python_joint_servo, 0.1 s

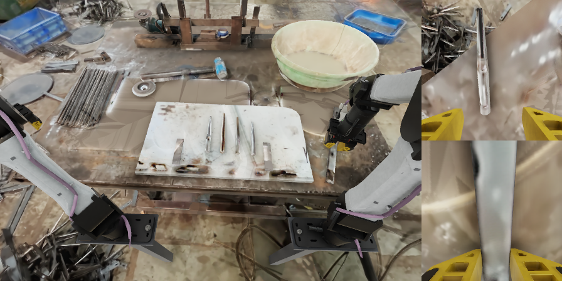R joints -17 100 57 -47 0 4, 271 -373 14, 0 0 -100, -36 -93 0, 22. L joints 52 118 98 -61 -1 -6, 266 634 86, 9 15 -99, 85 -53 0, 47. Camera -124 8 607, 57 4 -82, 3 -100 -3
right.servo_j([-0.297, 1.744, 0.995, -0.827, 0.000, 0.069])
right.gripper.move(0.022)
left.servo_j([0.903, 2.057, 1.716, -1.056, -0.021, -0.104])
left.gripper.move(0.047)

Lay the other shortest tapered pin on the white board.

right.gripper.move(0.000)
left.servo_j([0.918, 2.084, 1.749, -1.062, -0.020, -0.111])
